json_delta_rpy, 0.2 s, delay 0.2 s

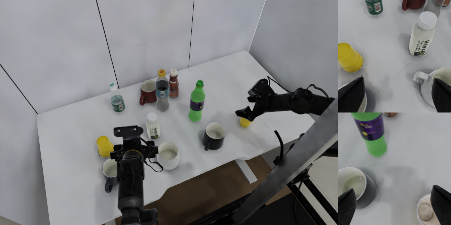R 223 -200 199, 63 30 -71, 43 -90 0, 83. L 218 243 212, 67 -20 -72, -28 -96 1, 75. Camera -176 293 921, 54 -24 -81, -40 -92 0

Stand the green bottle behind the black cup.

{"right": {"position": {"x": -4.1, "y": -3.1, "z": 2.0}, "rotation": {"roll": -0.5, "pitch": 0.6, "yaw": -0.1}, "grip": 0.84}}
